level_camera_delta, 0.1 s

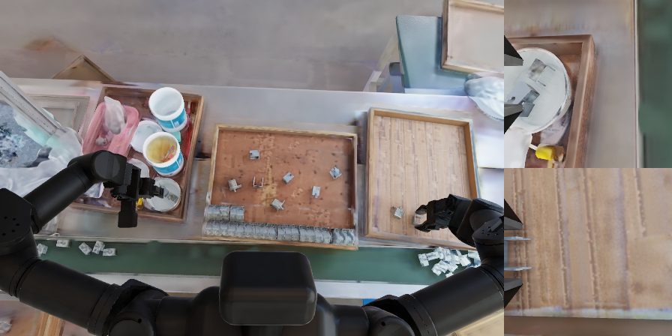R 587 1198 267, -17 99 3, -21 0 -98, 47. L -320 1108 334, 20 98 9, -98 20 3, 38. Camera 1227, 0 93 36, 100 0 0

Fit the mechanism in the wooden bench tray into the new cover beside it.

R500489499500500500501 L500500500500500500501
